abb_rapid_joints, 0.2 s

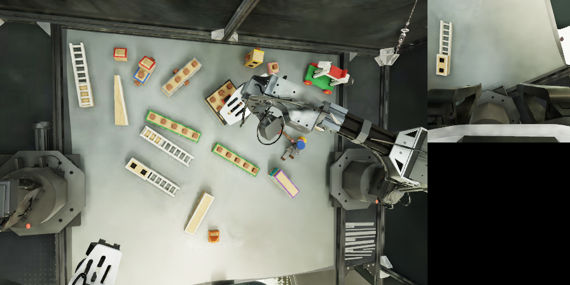R joints -27 34 -17 -1 71 -156, 237 -13 60, 1 3 -100, 65 -76 -2, 15. L joints -32 -30 35 -1 85 -6, -104 302 197, -5 -1 -100, -91 41 4, 50. Camera 144 198 711, -3 -24 -97, 1 -97 24
T_ROB_R: MoveAbsJ [-27.1,34.1,-16.7,-1.0,71.4,-155.6], vmax, fine, tool0;
T_ROB_R: g_MoveTo 15.1;
T_ROB_L: MoveAbsJ [-32.3,-29.9,34.8,-0.5,84.7,-5.5], vmax, fine, tool0;
T_ROB_L: g_MoveTo 49.5;

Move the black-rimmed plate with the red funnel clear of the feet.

T_ROB_R: MoveAbsJ [-27.0,34.8,-16.0,-1.2,71.3,-155.4], vmax, fine, tool0;
T_ROB_R: g_MoveTo 0.0;
T_ROB_L: g_MoveTo 50.0;
